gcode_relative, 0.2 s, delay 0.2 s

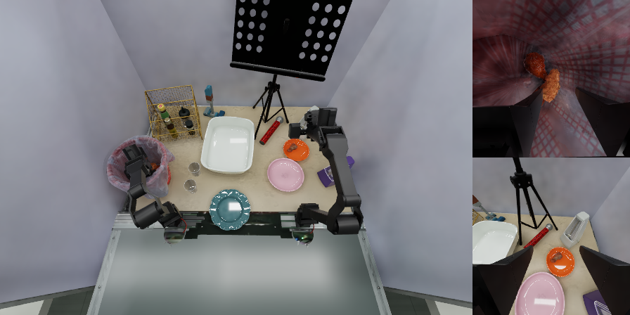R 354 -295 289, 78 2 -63, 5 -100 2, 75. L 264 474 79, 47 31 -83, 70 44 56, 53. Camera -166 13 950, 48 0 -88, 0 -100 0

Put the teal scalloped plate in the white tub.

T1 G91 G1 X-25.3 Y28.3 Z-16.9 A-6.5 B0.4 C12.9 S33.8
T2 G91 G1 X-1.4 Y-0.9 Z52.2 A0.0 B0.0 C0.0 S53.3
